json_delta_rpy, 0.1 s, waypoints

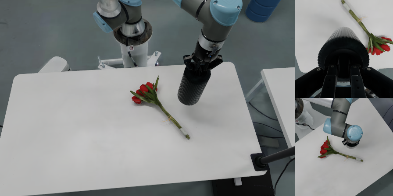R 350 458 315, 0 0 -100, 43 -90 0, 19. Camera 825 457 976, -40 -17 -90, -41 91 1

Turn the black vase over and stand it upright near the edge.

{"arm": {"position": {"x": 1.6, "y": -15.7, "z": 10.0}, "rotation": {"roll": -8.5, "pitch": -4.0, "yaw": 0.3}, "grip": 0.46}}
